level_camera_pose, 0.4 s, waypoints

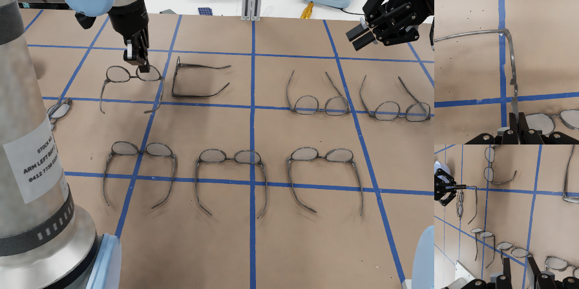R 254 327 584, -74 67 2, 67 74 6, 20. L -163 467 699, 8 99 13, 6 -14 99, 4. Camera 572, 1 72 70, 100 -1 0
R563582396426567502567574506020 L459617425508599513506486599004

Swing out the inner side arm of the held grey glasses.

L454631425501599515511485598000
